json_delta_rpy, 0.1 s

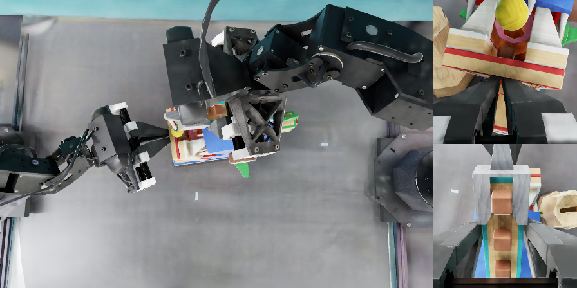R 84 -20 287, -10 47 -87, 98 19 -1, 31. L 70 68 140, 34 -80 -50, -92 -39 0, 0. Camera -13 -23 721, 12 0 -99, 2 -100 0

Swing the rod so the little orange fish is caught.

{"right": {"grip": 0.00}}
